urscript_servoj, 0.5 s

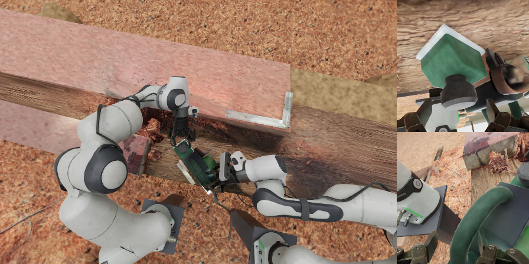R joints -55 60 81 -153 -25 160 -38, 255 102 161, -33 70 -64, 91 7 -40, 60. L joints -136 -40 133 -110 10 88 -15, 391 260 107, -75 -20 -64, 11 -98 18, 79. Camera 277 147 1053, 21 5 -98, 23 -97 0
servoj([-0.9638, 1.0387, 1.4190, -2.6748, -0.4401, 2.7870, -0.6719]) # right
rq_move(82) # right
servoj([-2.3821, -0.7008, 2.3127, -1.9125, 0.1728, 1.5416, -0.2603]) # left
rq_move(27) # left

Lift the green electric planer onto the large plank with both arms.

servoj([-0.9937, 0.4085, 1.7304, -2.7960, -0.4048, 3.0909, -0.1583]) # right
rq_move(80) # right
servoj([-2.1588, -0.3555, 2.1503, -2.2821, 0.0620, 1.9453, -0.3220]) # left
